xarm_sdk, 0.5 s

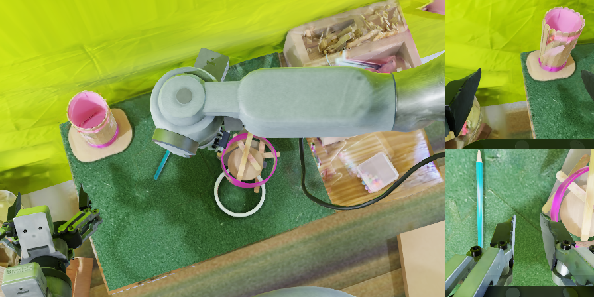R 450 -43 63, 10 -8 -99, -63 -78 0, 23. L 429 212 158, 83 -11 -55, -14 -99 -1, 92. Camera 171 21 1087, 24 -8 -97, -33 -95 0
right.set_servo_cartesian([450.5, -43.4, 63.3, 179.8, -7.3, -38.8])
right.set_gripper_position(214)
left.set_servo_cartesian([428.9, 211.5, 157.8, -179.1, -57.0, -8.9])
left.set_gripper_position(850)

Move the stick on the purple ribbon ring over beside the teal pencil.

right.set_servo_cartesian([427.6, -92.7, 62.9, 180.0, -8.8, -34.2])
right.set_gripper_position(221)
